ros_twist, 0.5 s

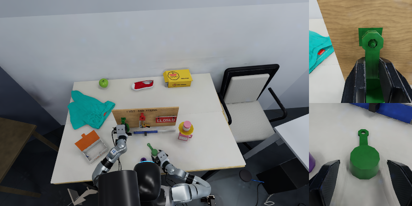R 264 -44 28, 76 51 -41, 55 -83 -1, 60. L 421 155 169, 97 2 -25, 2 -100 0, 15. Camera -82 -23 1177, 55 -2 -84, -5 -100 -1

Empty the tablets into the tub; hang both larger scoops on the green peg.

right_twist: {linear: {x: 0.021, y: 0.013, z: -0.013}, angular: {x: 0.00, y: 0.00, z: 0.00}}
right_gripper: {position: 0.032}
left_twist: {linear: {x: 0.017, y: 0.001, z: -0.010}, angular: {x: 0.00, y: 0.01, z: 0.01}}
left_gripper: {position: 0.028}
